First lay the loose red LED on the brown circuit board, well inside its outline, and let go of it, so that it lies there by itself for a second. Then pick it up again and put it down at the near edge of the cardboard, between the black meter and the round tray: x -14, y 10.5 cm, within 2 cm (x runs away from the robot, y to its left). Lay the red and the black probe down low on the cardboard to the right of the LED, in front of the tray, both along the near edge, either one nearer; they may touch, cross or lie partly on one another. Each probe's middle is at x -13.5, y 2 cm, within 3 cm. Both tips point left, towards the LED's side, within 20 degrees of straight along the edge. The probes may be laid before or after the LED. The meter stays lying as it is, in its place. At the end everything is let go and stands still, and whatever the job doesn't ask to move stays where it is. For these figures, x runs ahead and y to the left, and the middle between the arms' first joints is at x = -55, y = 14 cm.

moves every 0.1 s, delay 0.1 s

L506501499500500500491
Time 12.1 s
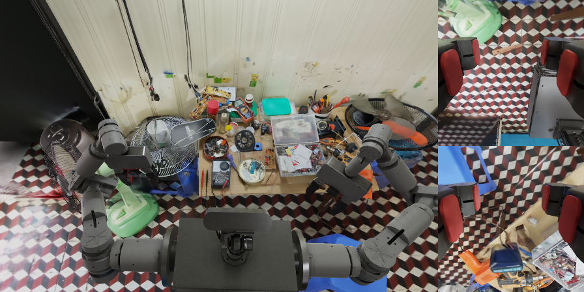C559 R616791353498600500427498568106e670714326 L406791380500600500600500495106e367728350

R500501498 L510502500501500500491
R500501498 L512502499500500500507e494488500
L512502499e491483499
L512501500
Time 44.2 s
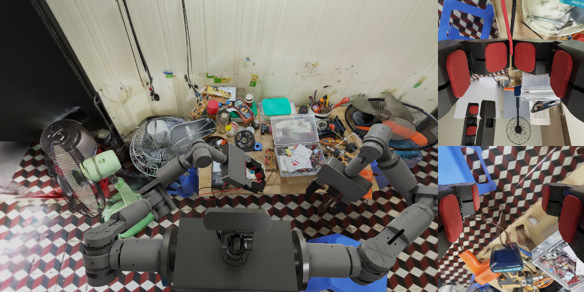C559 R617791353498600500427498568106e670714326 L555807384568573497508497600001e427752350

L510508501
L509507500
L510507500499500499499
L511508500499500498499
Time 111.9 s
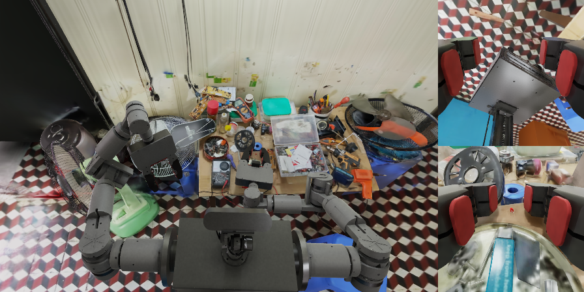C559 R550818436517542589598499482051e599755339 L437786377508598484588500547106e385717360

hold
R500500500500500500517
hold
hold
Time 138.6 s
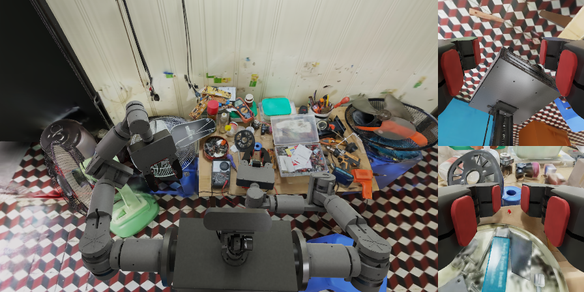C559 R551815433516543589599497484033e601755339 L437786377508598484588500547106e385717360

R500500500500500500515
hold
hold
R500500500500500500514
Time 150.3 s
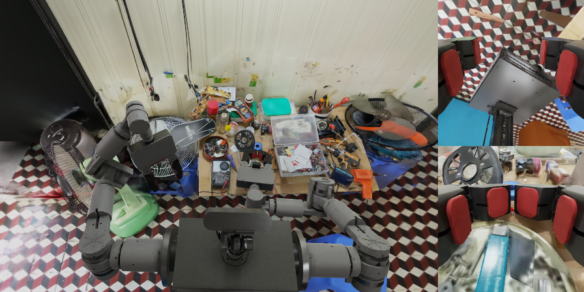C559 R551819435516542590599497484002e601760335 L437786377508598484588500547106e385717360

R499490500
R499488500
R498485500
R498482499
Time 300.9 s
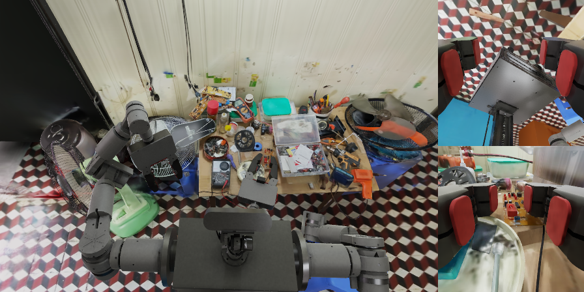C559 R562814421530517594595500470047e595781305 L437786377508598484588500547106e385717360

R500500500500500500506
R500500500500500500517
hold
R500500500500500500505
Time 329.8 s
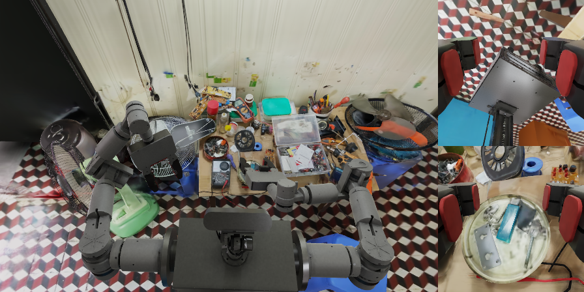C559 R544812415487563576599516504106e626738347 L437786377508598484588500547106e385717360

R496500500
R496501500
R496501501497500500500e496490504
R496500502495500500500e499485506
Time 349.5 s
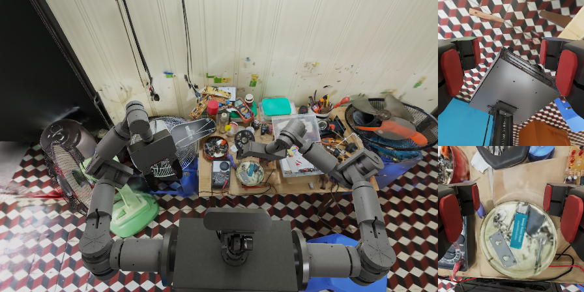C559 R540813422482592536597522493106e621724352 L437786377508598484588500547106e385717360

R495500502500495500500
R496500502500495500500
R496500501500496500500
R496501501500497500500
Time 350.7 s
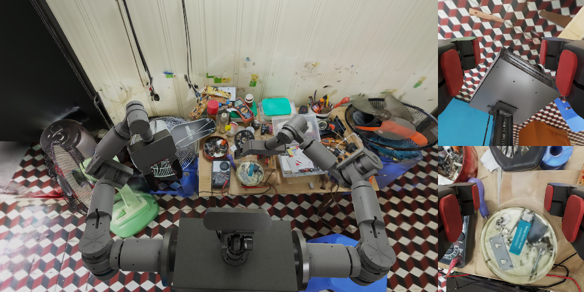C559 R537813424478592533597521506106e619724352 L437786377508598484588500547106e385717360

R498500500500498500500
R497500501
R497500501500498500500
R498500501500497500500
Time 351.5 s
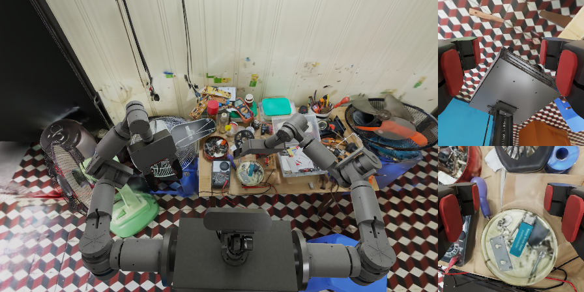C559 R536812425476592532597521512106e618723352 L437786377508598484588500547106e385717360

hold
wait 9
R498500501501498500500
R495500502502497501500
R496501501
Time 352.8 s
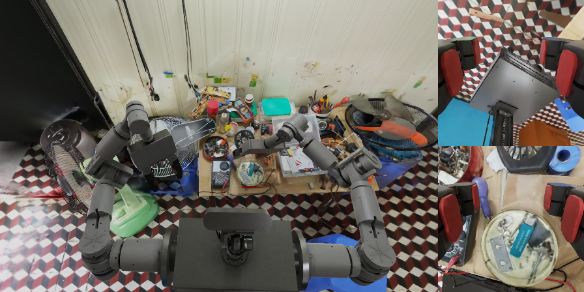C559 R535812425475591532597521514106e618724352 L437786377508598484588500547106e385717360

R497501501501498501500
R496500501501497501500
R496500501
R496500501501498500500
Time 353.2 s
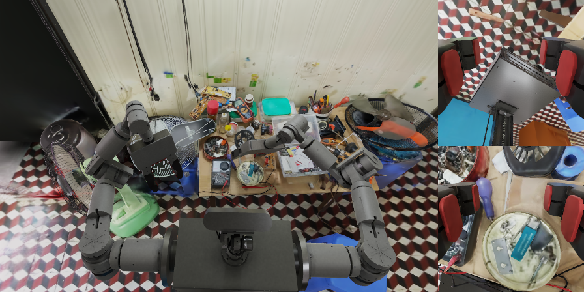C559 R533812426473590533596522518106e619724352 L437786377508598484588500547106e385717360

R496500501501497500500
R497500501
R497500501501498501500
R497500501
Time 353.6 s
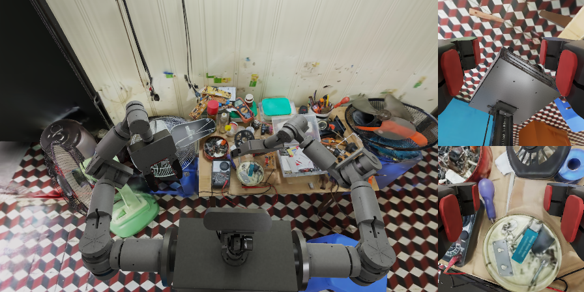C559 R532812426472590533595522521106e619725352 L437786377508598484588500547106e385717360

R498501501
R498500500500499500500
R498500500501498501500
R498501501
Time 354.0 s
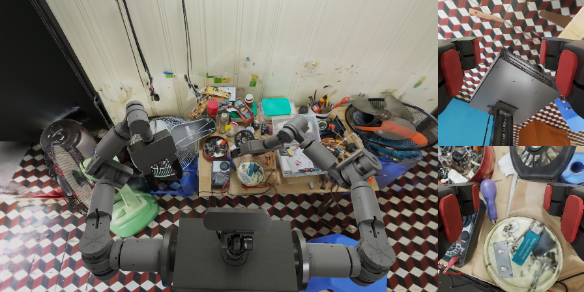C559 R530812427470589533594523524106e619725352 L437786377508598484588500547106e385717360

R499501501
R498500501500499500500
R498500500500498500500
R498500500
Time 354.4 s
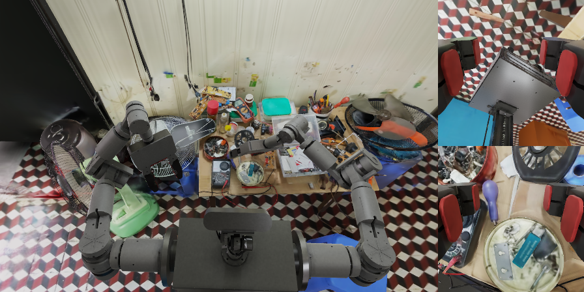C559 R530812427469589533594523526106e619726352 L437786377508598484588500547106e385717360

R498500501501499501500
R498500501
R498501500500499500500
hold
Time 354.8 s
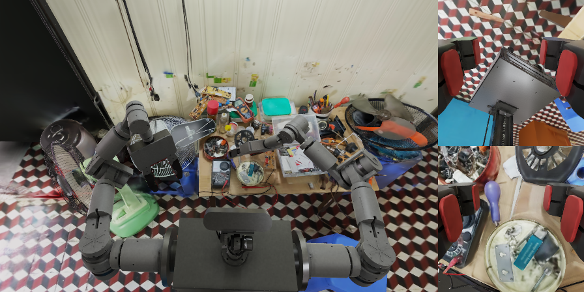C559 R529812427468588534593524527106e620726352 L437786377508598484588500547106e385717360

hold
hold
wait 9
R501495499
R503490499
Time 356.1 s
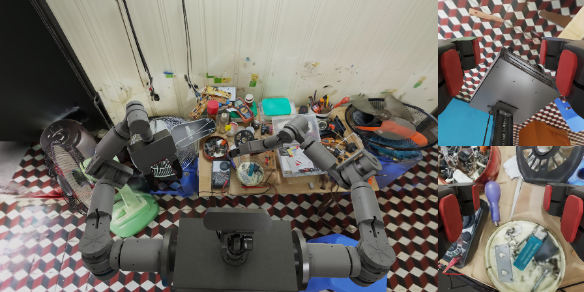C559 R528812427468589533593523528106e620726352 L437786377508598484588500547106e385717360

R505490500502503499500
R507491502505505499500
R508495503509508498490
R511500505512511496490
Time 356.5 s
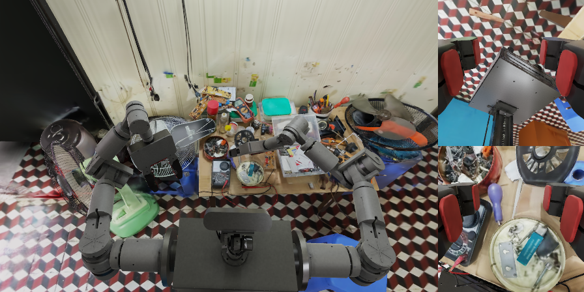C559 R530808427470587539595522524096e621725352 L437786377508598484588500547106e385717360

R511500506512511496500
R509500505512511497500
R510500505513511496486
R511500506512512496500
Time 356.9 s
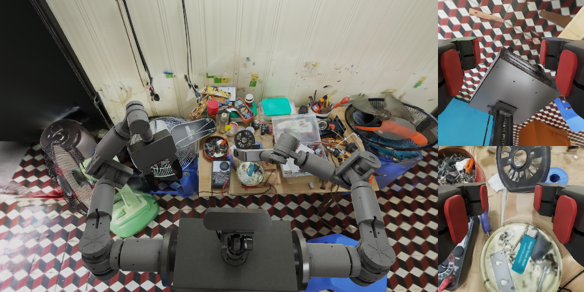C559 R535808429484580558599513510075e619726351 L437786377508598484588500547106e385717360

R509500505512511496512
R508501504513511496491
R507501503512511497509
R507502503511510497500
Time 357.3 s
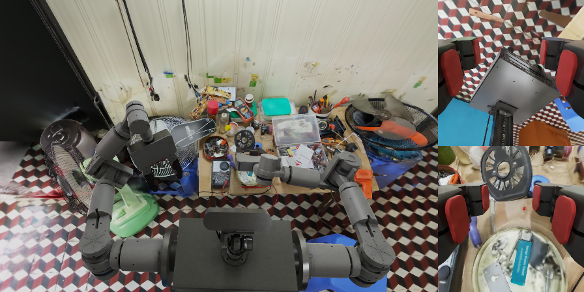C559 R538809430499569572600507495078e609730351 L437786377508598484588500547106e385717360

R505501503508506497500
R504502501505503498506
R504504501505502498500
R504504501506502497500e490516492
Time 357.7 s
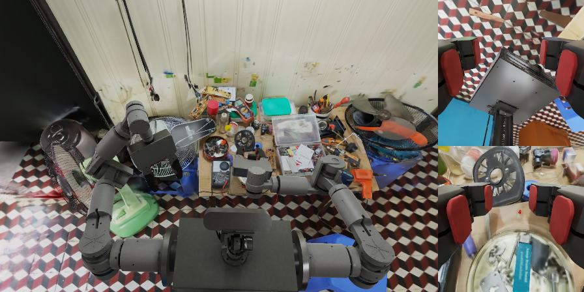C559 R540809431508561579599504487070e600735349 L437786377508598484588500547106e385717360

R504503501505502497506e491516492
R503503501504502498512
R503503501504501498500
R502502500503501499506
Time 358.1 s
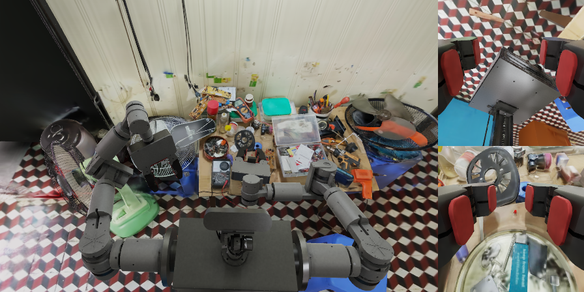C559 R542812431513555583599501484054e596740346 L437786377508598484588500547106e385717360

R502501501502501499505
R502502501502501499489
R502503500503501499507e497512493
R502502500503501499517e497514492
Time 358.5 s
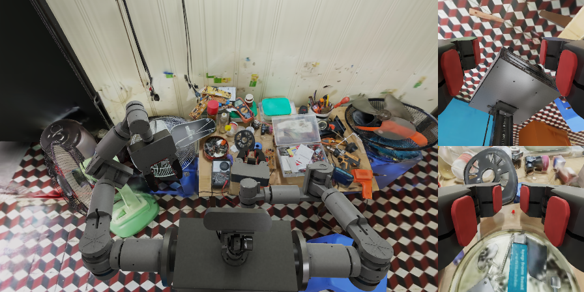C559 R543812431515552584599500483039e594742345 L437786377508598484588500547106e385717360

R502502500502501498500
R501502500502500498505
R501502500502500499517
R501502501
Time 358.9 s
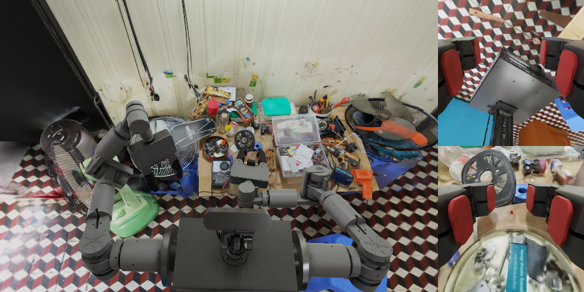C559 R544813432517548586598498482059e592746343 L437786377508598484588500547106e385717360

R501502501502501499500
R501501500502501499510e497513491
R501501500502501499500e499514491
R502501501
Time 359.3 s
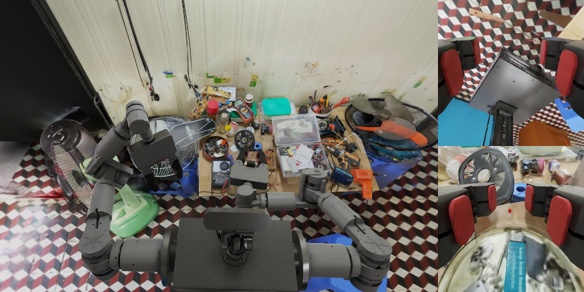C559 R545814432519546587598497480047e591749341 L437786377508598484588500547106e385717360

R502502500502500499513
R501502500503500499505
R501501500
R500500500500500500512
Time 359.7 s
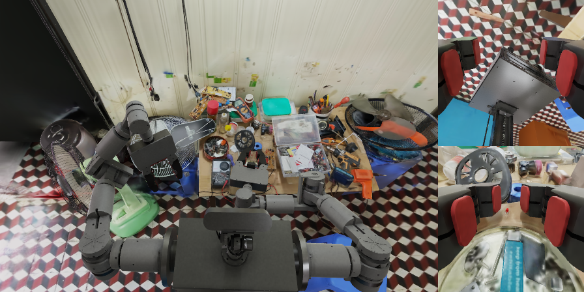C559 R546815431520543588598496479048e590752339 L437786377508598484588500547106e385717360

R500500501500500500510e500505496
Re500506496
R500500500500500499512
R500499500500500499510
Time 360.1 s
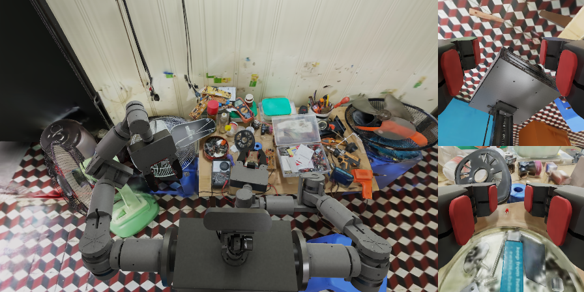C559 R546815432520542588598496479057e590753338 L437786377508598484588500547106e385717360

hold
R500500500500500500509
R500500500500500500511
hold
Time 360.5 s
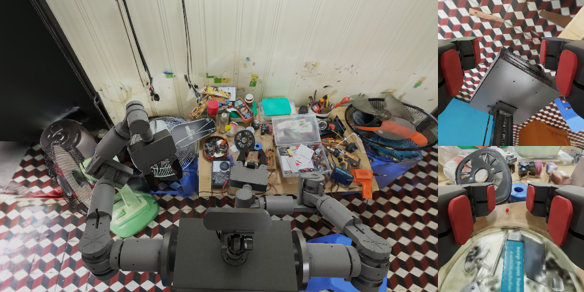C559 R546815432520543588598496479053e590753338 L437786377508598484588500547106e385717360

R500500500500500500508
R500500500500500500512
hold
R500500500500500500508
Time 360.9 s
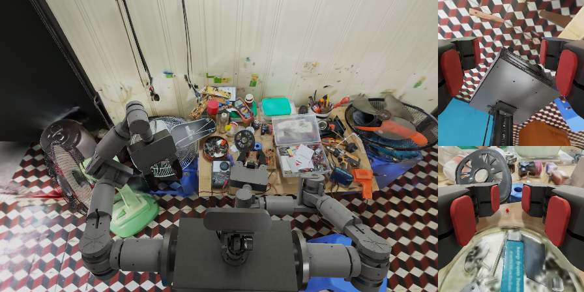C559 R546815432520542588598496479048e590753338 L437786377508598484588500547106e385717360

R500500500500500500511
hold
R500500500500500500506
R500500500500500500515
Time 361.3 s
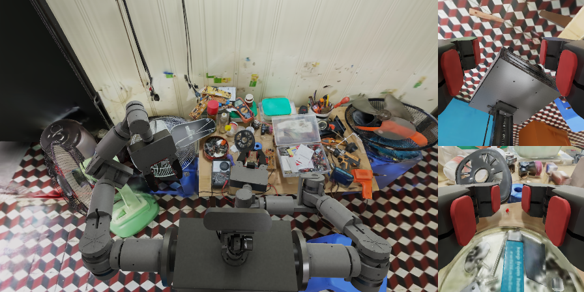C559 R546815432520542588598496479052e590753338 L437786377508598484588500547106e385717360

hold
R500500500500500500506
R501500500500500500513
hold
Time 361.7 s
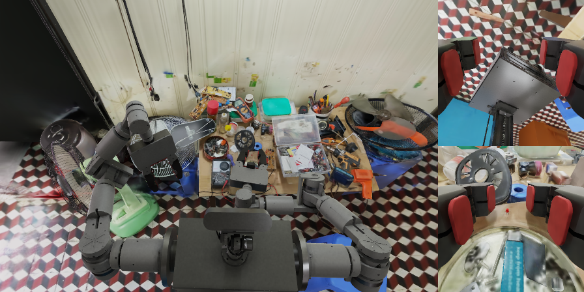C559 R546815432520542588598496479055e590753338 L437786377508598484588500547106e385717360

R500500500500500500507
R500500500500500500516
hold
R500500500500500500506
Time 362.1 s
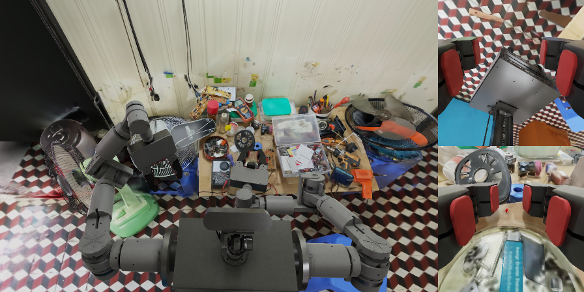C559 R546815432521542588598496479046e590753338 L437786377508598484588500547106e385717360

R500500500500500500516
hold
R500500500500500500507
R500500500500500500511
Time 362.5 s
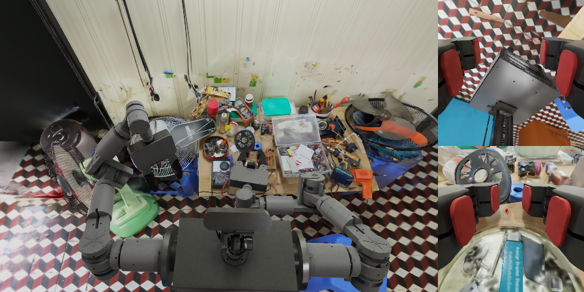C559 R546815432521542588598496479046e590753338 L437786377508598484588500547106e385717360

hold
R499500500500500500507
R500500500500500500511
hold
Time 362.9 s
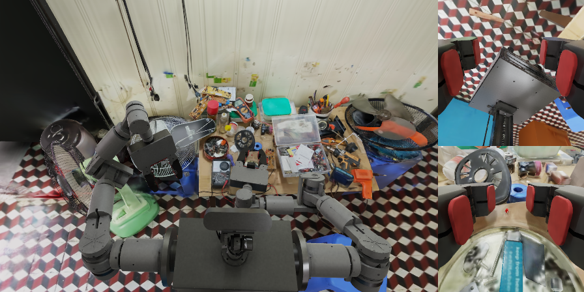C559 R546815432521542588598496479060e590753338 L437786377508598484588500547106e385717360

hold
R500500500500500500511
hold
hold
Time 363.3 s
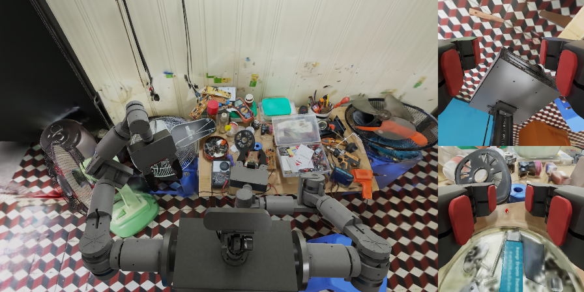C559 R546815432521542588598496479046e590753338 L437786377508598484588500547106e385717360

R499500500500500500513
hold
hold
R500500500500500500514
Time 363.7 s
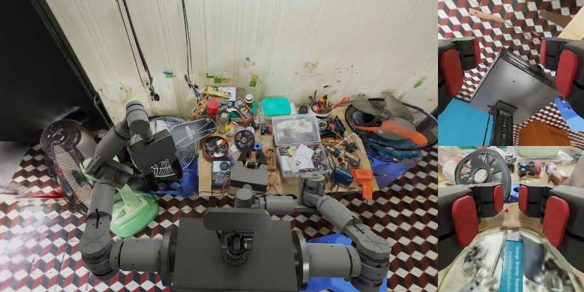C559 R546815432521542588598496479034e590753338 L437786377508598484588500547106e385717360

hold
hold
R500500500500500500511
hold
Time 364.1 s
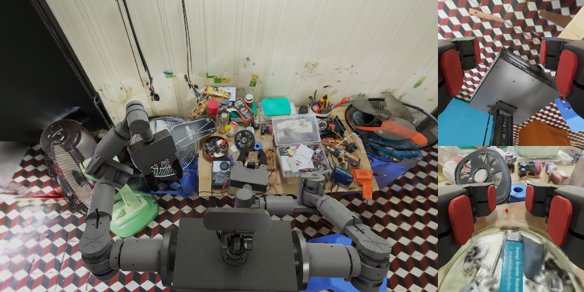C559 R546815432521542588598496479059e590753338 L437786377508598484588500547106e385717360

hold
R500500500500500500510
R500500500500500500509
hold
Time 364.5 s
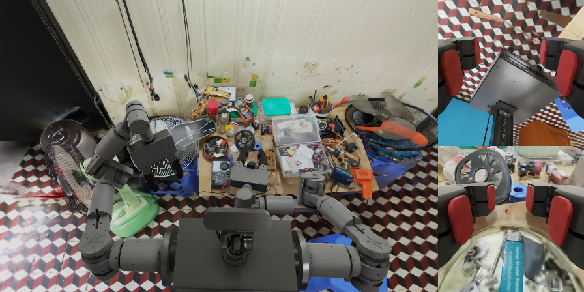C559 R546815432521542588598496479055e590753338 L437786377508598484588500547106e385717360

R500500500500500500505
R500500500500500500516
hold
R500500500500500500505
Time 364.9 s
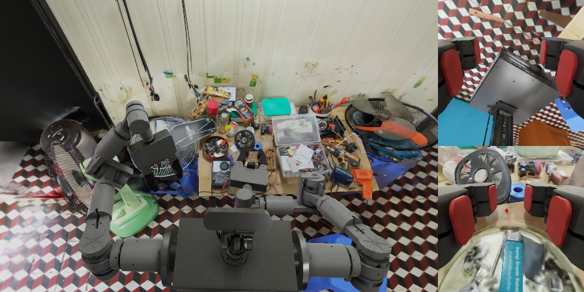C559 R546815432521542588598496479054e590753338 L437786377508598484588500547106e385717360

R500500500500500500517
hold
hold
R500500500500500500515
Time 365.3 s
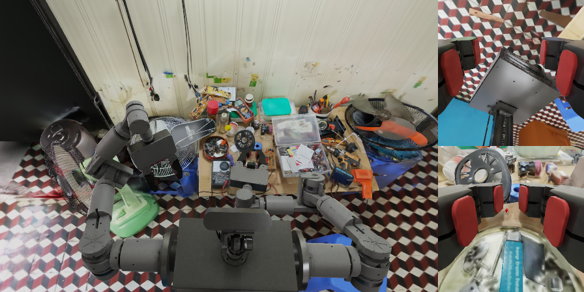C559 R546815432521542588598496479047e590753338 L437786377508598484588500547106e385717360

hold
hold
R500500500500500500516
hold
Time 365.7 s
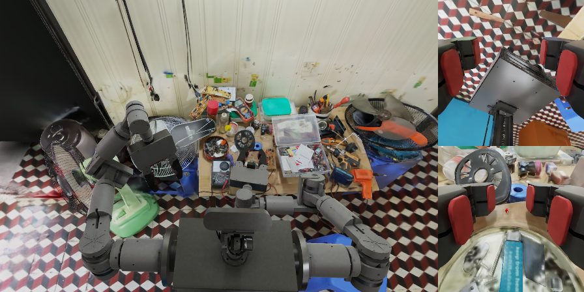C559 R546815432521542588598496479060e590753338 L437786377508598484588500547106e385717360

hold
R500500500500500500512
R500500500500500500506
hold
